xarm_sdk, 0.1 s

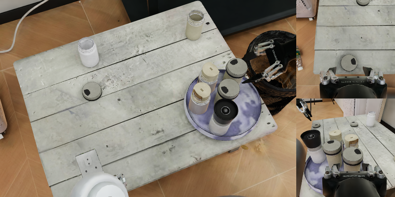R 504 -290 400, 21 79 -58, 97 -26 0, 60. L 365 178 377, 35 0 -94, -1 -100 0, 73. Camera 123 156 1265, 42 -18 -89, -39 -92 0
right.set_servo_cartesian([504.3, -290.4, 399.6, -179.6, -54.3, 74.8])
right.set_gripper_position(503)
left.set_servo_cartesian([364.6, 178.1, 376.9, -179.8, -20.4, -0.8])
left.set_gripper_position(610)

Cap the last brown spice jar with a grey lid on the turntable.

right.set_servo_cartesian([507.0, -316.3, 428.5, -180.5, -54.4, 74.0])
right.set_gripper_position(513)
left.set_servo_cartesian([364.8, 178.0, 377.1, -179.9, -20.5, -0.8])
left.set_gripper_position(622)
